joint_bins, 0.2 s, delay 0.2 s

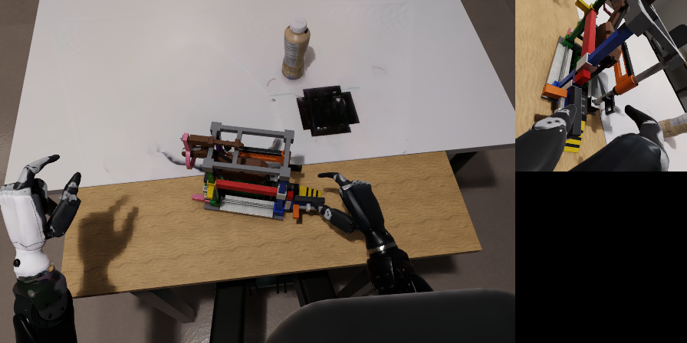R joints -12 -22 28 -23 -29 25 -7, 434 -87 129, 56 72 -41, 73 -19 66, 53, tips -1 81 174, -2 149 179, -14 100 120, -32 100 120, -50 102 118. L joints -7 34 17 -23 15 1 7, 420 344 322, 80 -60 1, 36 50 79, 34, tips -1 97 165, -5 146 175, 7 102 116, 26 106 115, 44 111 111. Camera 117 64 872, 44 -3 -90, -8 -100 0

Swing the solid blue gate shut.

135 139 117 127 110 126 142 127 128 128 128 128 128 128 128 128 128 128 128 128 128 128 128 128 128 128 128 128 128 128 102 128 128 128 128 128 128 128 128 128 128 128 128 128 128 128
